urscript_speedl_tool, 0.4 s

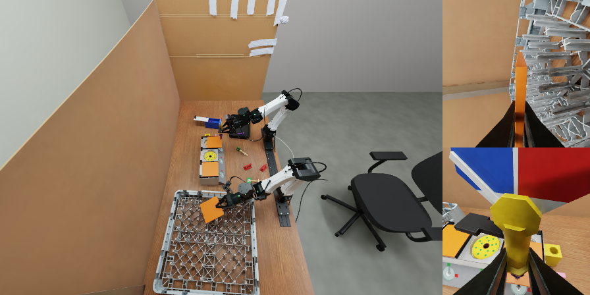R 5 817 775, -93 33 -18, -19 2 98, 23. L -15 892 286, -91 31 -27, 29 95 12, 8. Camera 1060, 0 79 61, 100 0 0

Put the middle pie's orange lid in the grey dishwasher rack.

speedl(in_tool([-0.043, 0.082, -0.067, -0.11, -0.05, 0.03]), a=5) # right
rq_move(255) # right
speedl(in_tool([-0.003, 0.039, 0.014, 0.00, -0.01, 0.01]), a=5) # left
rq_move(255) # left
